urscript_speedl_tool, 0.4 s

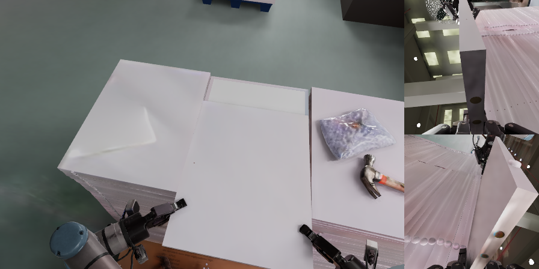R 284 733 180, -67 -1 74, -22 -95 -21, 20. L -57 738 252, 88 0 48, -4 100 7, 15. Camera 768, 0 83 56, 100 0 0

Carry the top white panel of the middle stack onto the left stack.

speedl(in_tool([-0.023, 0.059, -0.007, 0.00, 0.00, 0.00]), a=5) # right
rq_move(255) # right
speedl(in_tool([0.000, -0.075, 0.007, 0.00, 0.00, 0.00]), a=5) # left
rq_move(255) # left
